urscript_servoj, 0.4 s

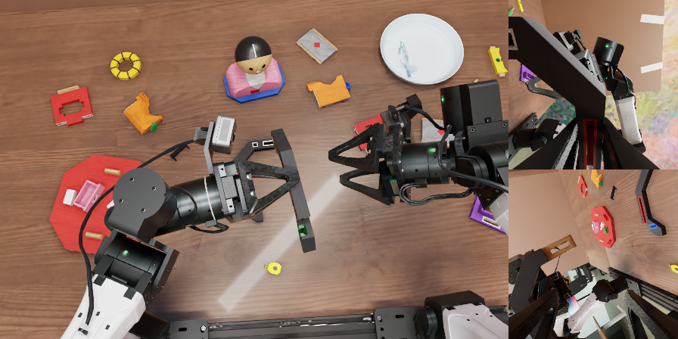R joints 6 68 59 -56 -61 43, 231 -76 258, 15 88 -45, -31 -39 -87, 59. L joints -26 52 32 22 53 -84, 196 7 324, 18 -98 4, -13 1 99, 20. Camera 30 52 850, 33 0 -94, -6 -100 -2
servoj([0.1098, 1.1934, 1.0312, -0.9745, -1.0723, 0.7473]) # right
rq_move(93) # right
servoj([-0.4537, 0.9009, 0.5511, 0.3909, 0.9222, -1.4681]) # left
rq_move(200) # left

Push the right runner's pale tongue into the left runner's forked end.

servoj([0.1509, 1.0380, 0.8044, -0.8176, -0.7998, 0.5197]) # right
rq_move(92) # right
rq_move(255) # left
